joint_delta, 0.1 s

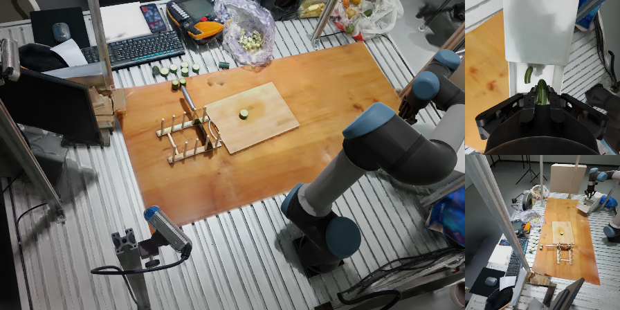R joints -245 -81 97 -95 -97 57, 304 -405 228, -19 13 -97, -83 51 23, 21. Camera -106 603 1348, 36 -29 -88, -35 -92 16

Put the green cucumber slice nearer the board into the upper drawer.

R468480524506496519500
